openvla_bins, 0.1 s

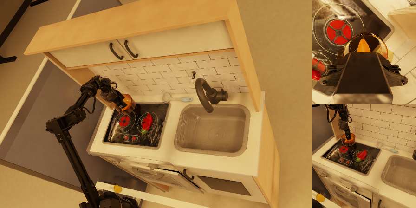R -139 -9 1030, 46 47 75, -36 -67 65, 35. Camera 813, -46 -50 -74

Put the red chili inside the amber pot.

130 130 120 145 146 154 183
